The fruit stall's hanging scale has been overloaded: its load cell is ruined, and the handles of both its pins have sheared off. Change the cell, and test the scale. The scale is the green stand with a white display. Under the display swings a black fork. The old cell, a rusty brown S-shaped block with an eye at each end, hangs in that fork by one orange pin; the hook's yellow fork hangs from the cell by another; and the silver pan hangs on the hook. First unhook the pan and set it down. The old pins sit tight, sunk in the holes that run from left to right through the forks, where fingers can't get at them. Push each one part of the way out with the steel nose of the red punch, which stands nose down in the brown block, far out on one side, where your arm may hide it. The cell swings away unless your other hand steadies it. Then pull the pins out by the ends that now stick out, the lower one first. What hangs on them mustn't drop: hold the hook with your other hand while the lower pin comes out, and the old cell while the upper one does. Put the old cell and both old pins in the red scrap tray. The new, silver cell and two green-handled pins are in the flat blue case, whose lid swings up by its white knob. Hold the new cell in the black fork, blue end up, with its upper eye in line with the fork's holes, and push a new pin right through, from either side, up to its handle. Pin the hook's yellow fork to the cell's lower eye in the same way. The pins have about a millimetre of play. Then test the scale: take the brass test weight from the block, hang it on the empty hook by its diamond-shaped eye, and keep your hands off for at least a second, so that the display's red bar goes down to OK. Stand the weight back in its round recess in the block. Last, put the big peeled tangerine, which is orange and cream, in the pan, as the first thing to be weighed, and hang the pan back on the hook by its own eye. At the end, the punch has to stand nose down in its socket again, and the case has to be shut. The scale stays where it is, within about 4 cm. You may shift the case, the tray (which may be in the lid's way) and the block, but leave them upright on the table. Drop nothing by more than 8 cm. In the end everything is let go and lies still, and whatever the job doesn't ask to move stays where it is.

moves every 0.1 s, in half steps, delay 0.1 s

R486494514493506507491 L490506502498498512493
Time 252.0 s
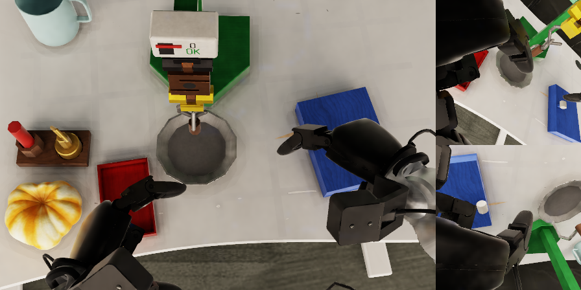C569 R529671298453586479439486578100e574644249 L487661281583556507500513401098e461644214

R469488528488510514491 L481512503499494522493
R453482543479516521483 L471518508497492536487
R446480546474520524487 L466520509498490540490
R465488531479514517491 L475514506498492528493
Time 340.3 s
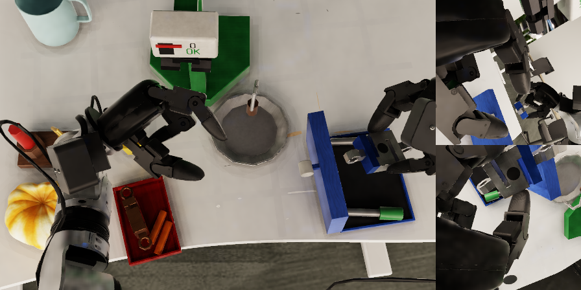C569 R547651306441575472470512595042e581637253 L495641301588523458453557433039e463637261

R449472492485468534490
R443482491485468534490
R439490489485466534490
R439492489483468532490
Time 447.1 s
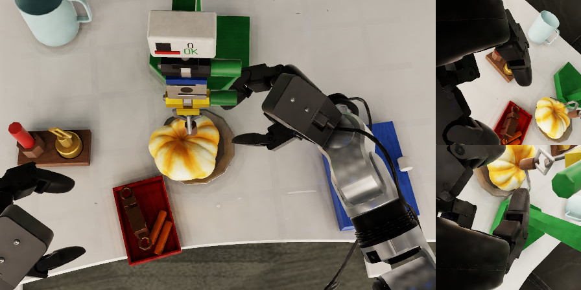C569 R507662317416550478476501597040e552648262 L457649284567572518526501403062e441625214

R553480484503508490506
R555480484503508490508
R564482479502508488508
R583480474502512486507
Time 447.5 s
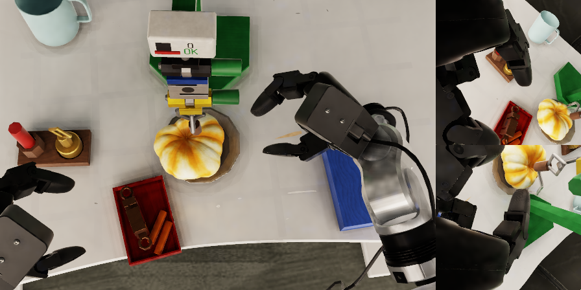C569 R517658313418554482479502598043e558649257 L457649284567572518526501403062e441625214

R557484482503510490506
R559484483503510490508
R568482480502510488508
R585480473502512484507
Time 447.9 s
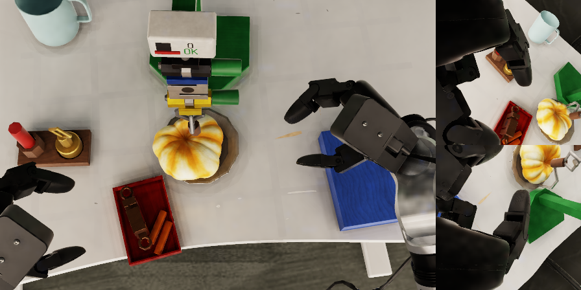C569 R527655309420559485483502599045e564648252 L457649284567572518526501403062e441625214

R559484483502510488506
R559484483502510490509
R564484479502510490508
R572484477502512488507
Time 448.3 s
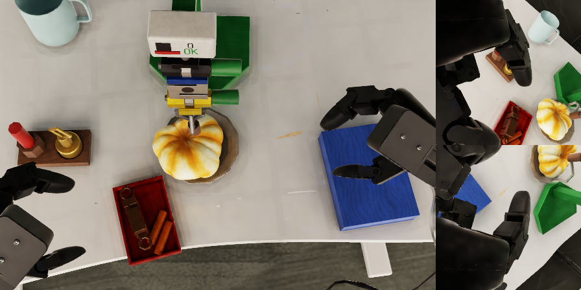C569 R537653305424564489488502599048e569647248 L457649284567572518526501403062e441625214

R562482481502510490506e535482471
R551484485501508492508e530484476
R545488487501506492507
R538492490501508494507
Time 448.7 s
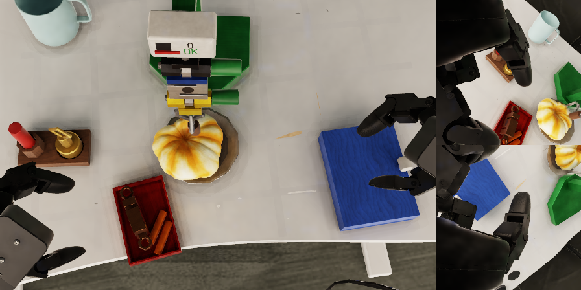C569 R545650302426566492491501600051e574644243 L457649284567572518526501403062e441625214

R534494491501506494506
R529496492501506494505
R528496492501504494505
R528496492501504494505
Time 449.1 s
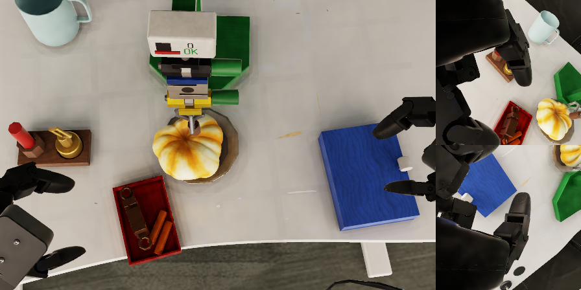C569 R548649300427568494493501600052e575643241 L457649284567572518526501403062e441625214

R528496492499504494505
R525498494499506494505
R521500497499504496500
R516502498
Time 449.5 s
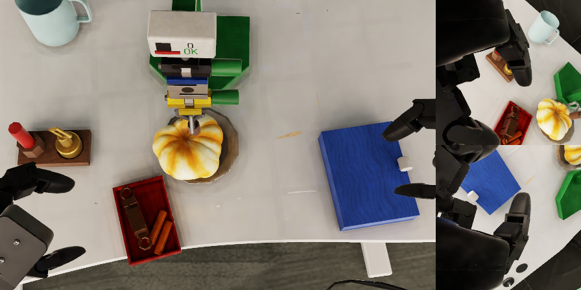C569 R550648299427568495493501600052e576643240 L457649284567572518526501403062e441625214

R514502498
R514502498499504496500
R514504498499504496500
R510502500
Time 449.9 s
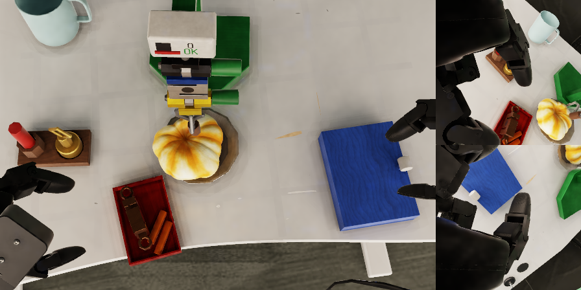C569 R551648299428569495494501600052e576643240 L457649284567572518526501403062e441625214

R506502501
R504502501
hold
hold
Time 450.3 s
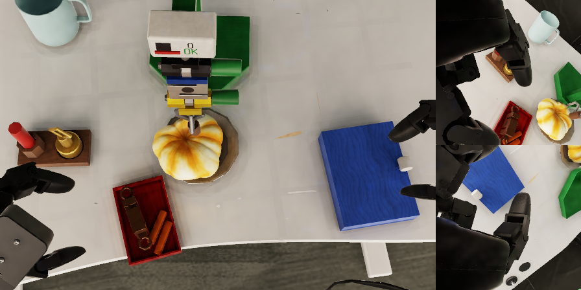C569 R552648299428569495494501600052e576642240 L457649284567572518526501403062e441625214

hold
hold
hold
hold
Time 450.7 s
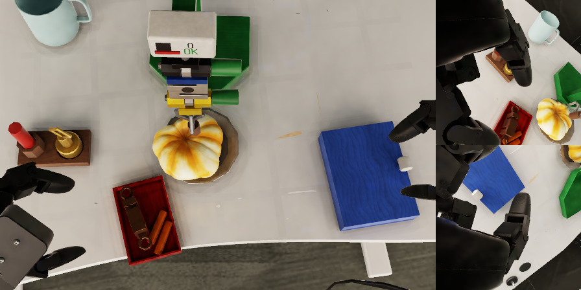C569 R552648299428569495494501600052e577642240 L457649284567572518526501403062e441625214

hold
hold
hold
hold
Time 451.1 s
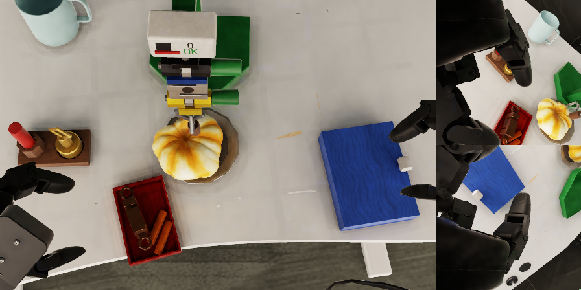C569 R552648299428569495494501600052e577642240 L457649284567572518526501403062e441625214

hold
hold
hold
hold
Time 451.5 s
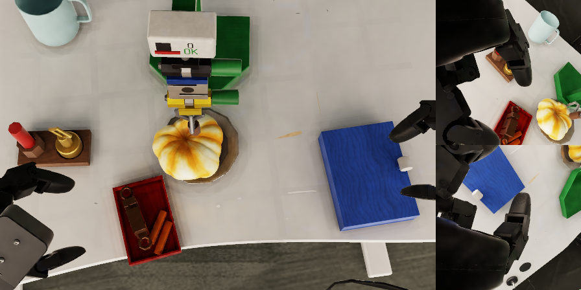C569 R552648299428569495494501600052e577642240 L457649284567572518526501403062e441625214

done
